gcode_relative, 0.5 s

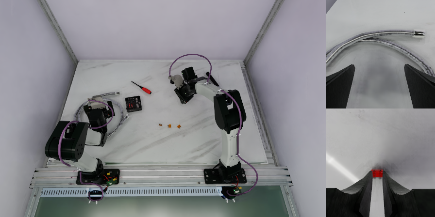R 428 -124 17, 31 33 -89, 73 -69 0, 18. L 356 335 63, 94 26 -21, 25 -97 -6, 84. Camera -169 5 945, 50 -1 -86, -1 -100 1

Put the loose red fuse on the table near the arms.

T1 G91 G1 X-10.2 Y14.8 Z66.4 A0.8 B-1.4 C-2.1 S0.0
